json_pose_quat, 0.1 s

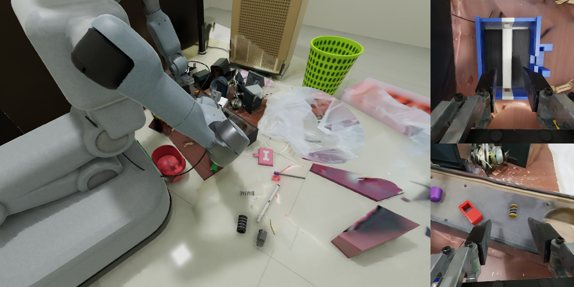R 526 7 135, 68 26 -69, 36 -93 1, 46. L 403 184 98, 2 -22 -98, -100 -7 0, 29. Camera -97 -660 893, 43 53 -74, 77 -63 0
{"right": {"position": [0.526, 0.007, 0.135], "rotation": [0.070, -0.902, -0.172, -0.389], "gripper": 0.046}, "left": {"position": [0.403, 0.184, 0.098], "rotation": [0.075, 0.726, -0.679, 0.082], "gripper": 0.029}}

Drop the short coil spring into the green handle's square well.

{"right": {"position": [0.531, 0.007, 0.135], "rotation": [0.060, -0.909, -0.139, -0.388], "gripper": 0.045}, "left": {"position": [0.404, 0.184, 0.098], "gripper": 0.030}}
